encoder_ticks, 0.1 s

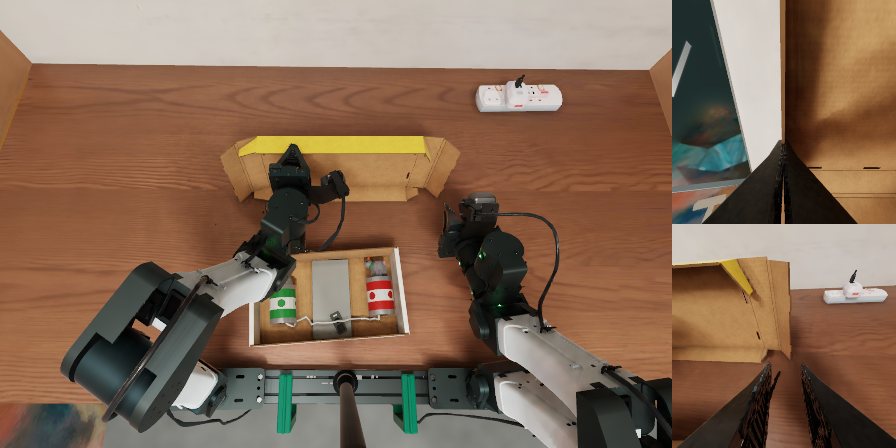R joints 8 73 10 41 1 2, 329 -210 113, 92 11 -39, 11 -99 -1, 29. L joints -32 97 34 55 -31 85, 416 101 181, 99 0 -12, -12 0 -99, 3. Camera 65 30 790, 32 -1 -95, 0 -100 1
2145,2878,2156,2509,2058,2066,29,1679,3149,2430,2674,1694,3013,3

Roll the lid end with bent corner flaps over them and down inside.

1990,3005,2220,2572,1797,1963,22,1677,3174,2417,2652,1691,3036,0
